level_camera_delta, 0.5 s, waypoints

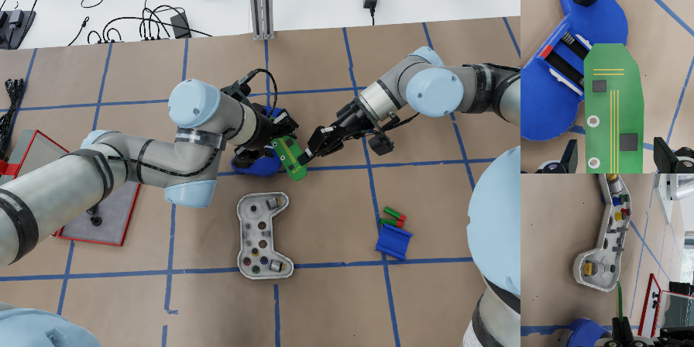R 56 717 361, -77 50 -39, -45 -87 -23, 4. L 7 711 396, 45 86 23, 78 -50 38, 67. Camera 823, -5 91 42, 100 6 0

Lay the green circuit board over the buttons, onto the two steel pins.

R500500500500500500497 L507514504500500500501
